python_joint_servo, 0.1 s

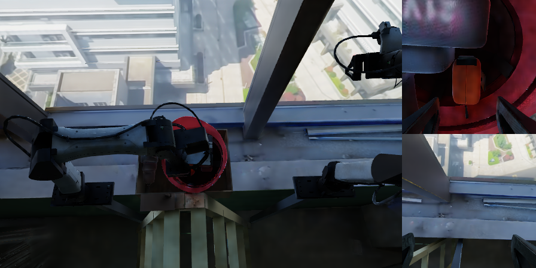R joints -12 76 99 -84 -6 -13, 273 -471 757, 50 0 -87, 3 -100 2, 98. L joints -81 103 90 -68 -1 8, 59 67 583, 5 -15 -99, -100 -2 -5, 59. Camera -176 23 1351, 40 -2 -92, -3 -100 1
right.servo_j([-0.212, 1.324, 1.723, -1.461, -0.103, -0.218])
right.gripper.move(0.098)
left.servo_j([-1.419, 1.795, 1.566, -1.189, -0.026, 0.139])
left.gripper.move(0.059)

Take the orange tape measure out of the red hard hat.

left.servo_j([-1.413, 1.799, 1.550, -1.190, -0.009, 0.136])
left.gripper.move(0.058)
